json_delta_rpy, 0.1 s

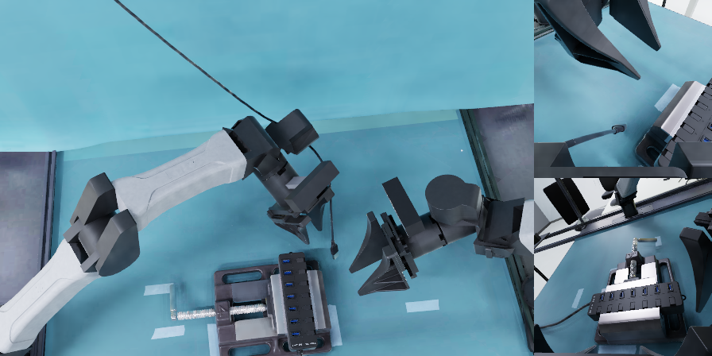R 45 -134 103, -21 92 -33, 92 8 -38, 43. L 151 -71 55, -64 -52 -56, -65 76 4, 32. Camera -150 45 963, 42 -5 -91, -12 -99 0

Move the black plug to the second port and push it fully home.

{"right": {"position": {"x": 5.5, "y": -1.6, "z": -1.1}, "rotation": {"roll": 1.2, "pitch": 0.4, "yaw": 1.8}, "grip": 0.41}, "left": {"grip": 0.45}}
